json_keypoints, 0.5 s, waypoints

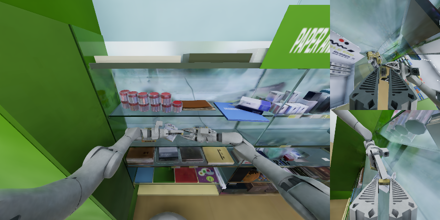R 609 -121 107, 44 86 -26, 83 -28 49, 40. L 613 -104 108, 18 -97 -14, -55 -22 81, 36. Base. Camera 58 25 638, 87 0 -50, -1 -100 0
{"right": {"points": [555.4, -224.4, 137.9, 583.9, -113.0, 92.3, 633.5, -129.9, 121.4]}, "left": {"points": [591.3, 12.5, 124.5, 598.3, -110.4, 130.2, 628.6, -98.2, 85.2]}, "base": [0.0, 0.0, 0.000]}

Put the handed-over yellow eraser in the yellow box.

{"right": {"points": [555.5, -224.7, 137.3, 588.7, -114.9, 94.7, 628.8, -128.6, 118.2]}, "left": {"points": [591.4, 9.8, 123.2, 603.8, -110.7, 119.3, 622.5, -103.0, 91.6]}, "base": [-0.2, -0.2, 0.000]}
